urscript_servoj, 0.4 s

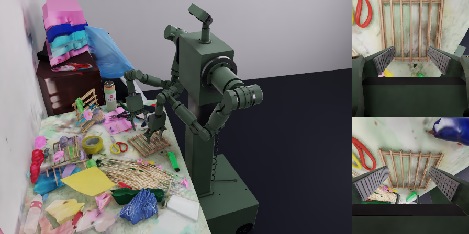R joints 117 -112 75 90 9 -119 -82, 380 -178 79, -9 34 -94, -94 -33 -3, 85. L joints -88 -122 156 -88 13 102 10, 336 -42 73, 7 -25 -97, -96 -29 0, 74. Torso joints 221. Base. Head 0 52. Camera 744 1443 1288, -29 -77 -56, -94 35 0
servoj([2.0352, -1.9621, 1.3075, 1.5741, 0.1549, -2.0743, -1.4233]) # right
rq_move(0) # right
servoj([-1.5397, -2.1230, 2.7211, -1.5421, 0.2211, 1.7729, 0.1733]) # left
rq_move(32) # left
set_torso([0.221])
set_base([0.000, 0.000, 0.0000])
set_head([0.0001, 0.9051])

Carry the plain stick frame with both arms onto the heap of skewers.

servoj([2.0315, -1.9818, 1.3065, 1.5386, 0.1487, -2.0581, -1.3759]) # right
rq_move(29) # left
set_base([0.000, 0.000, 0.0003])
set_head([0.0000, 0.9035])
